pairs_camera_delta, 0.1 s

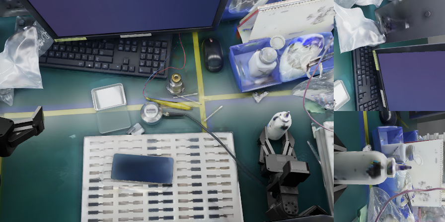R 292 60 841, 8 -86 51, 100 7 -2, 47. L -305 -19 633, 12 -64 76, 99 17 -2, 107. Camera 848, 0 -24 -97

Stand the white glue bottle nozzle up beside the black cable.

R: position x=+1 y=+1 z=+1 rotation rx=+0.1 ry=+0.1 rz=+0.1 grip=-14
